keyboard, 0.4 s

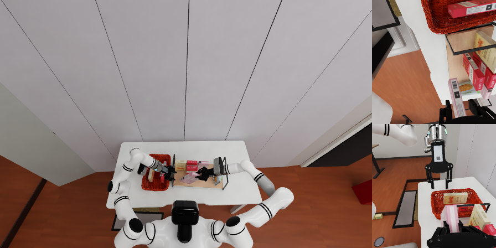R 100 1020 387, -81 58 5, 7 1 100, 19. L -52 1027 386, 58 81 -5, 18 -7 98, 39. Camera 1344, 2 78 62, 100 -3 0

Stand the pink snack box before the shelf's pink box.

R> d52 f42 w38 k1 l20 x4 L> a38 f34 w20 i10 e15 j8
